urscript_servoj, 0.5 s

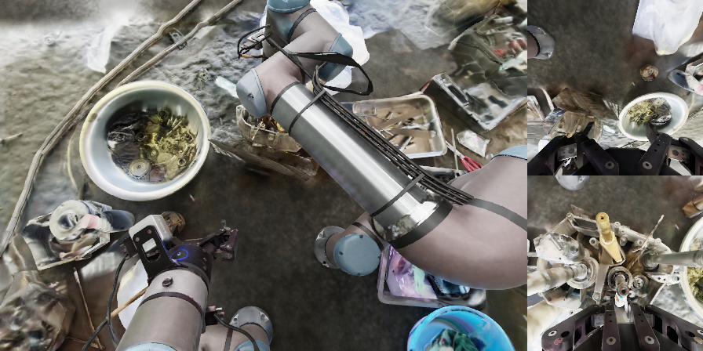R joints -56 -97 -94 -81 95 34, 520 -341 241, -3 8 -100, 59 81 5, 19. L joints 72 -127 112 -101 -81 -14, 335 37 409, 38 -27 -89, 60 80 1, 87. Camera 277 -51 899, 10 -16 -98, -67 -74 5
servoj([-0.9852, -1.6885, -1.6470, -1.4115, 1.6578, 0.5915]) # right
rq_move(200) # right
servoj([1.2527, -2.2089, 1.9587, -1.7708, -1.4188, -0.2524]) # left
rq_move(1) # left

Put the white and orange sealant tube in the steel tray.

servoj([-1.0071, -1.6775, -1.5581, -1.5130, 1.6570, 0.5690]) # right
rq_move(254) # right
